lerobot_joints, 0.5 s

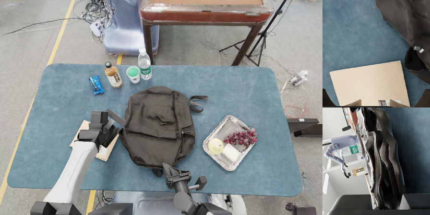R joints 51 78 11 44 33 114, 262 -21 87, 91 26 -32, -36 10 -93, 9. L joints -3 105 79 -43 -9 35, 392 276 75, 37 13 -92, -54 -78 -33, 50. Camera 200 -17 885, 39 1 -92, -1 -100 -1
{"right_j1.pos": 51.1, "right_j2.pos": 78.3, "right_j3.pos": 11.1, "right_j4.pos": 44.4, "right_j5.pos": 33.1, "right_j6.pos": 113.8, "right_grip.pos": 13, "left_j1.pos": -3.4, "left_j2.pos": 105.3, "left_j3.pos": 79.4, "left_j4.pos": -42.7, "left_j5.pos": -8.9, "left_j6.pos": 34.9, "left_grip.pos": 67}

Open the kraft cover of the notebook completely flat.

{"right_j1.pos": 51.2, "right_j2.pos": 77.4, "right_j3.pos": 10.9, "right_j4.pos": 44.6, "right_j5.pos": 33.5, "right_j6.pos": 114.3, "right_grip.pos": 0, "left_j1.pos": 0.9, "left_j2.pos": 133.1, "left_j3.pos": 120.3, "left_j4.pos": -65.1, "left_j5.pos": -2.6, "left_j6.pos": 16.1, "left_grip.pos": 67}
